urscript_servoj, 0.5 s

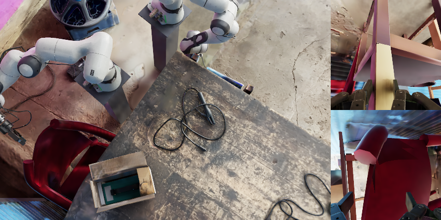R joints 30 -89 -138 -62 4 100 -40, -135 -855 -75, 91 -1 -43, -43 1 -91, 88. L joints 18 98 -6 -107 -124 121 30, 277 117 -371, 45 -66 -61, 82 57 -1, 39. Camera 671 -555 2015, -15 18 -97, 75 66 0
servoj([0.5269, -1.5519, -2.4151, -1.0892, 0.0718, 1.7420, -0.6958]) # right
rq_move(0) # right
servoj([0.3117, 1.7124, -0.1128, -1.8665, -2.1692, 2.1189, 0.5217]) # left
rq_move(143) # left

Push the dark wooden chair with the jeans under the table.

servoj([0.2372, 1.7185, -0.1337, -1.8919, -2.2561, 2.0601, 0.5522]) # left
rq_move(144) # left
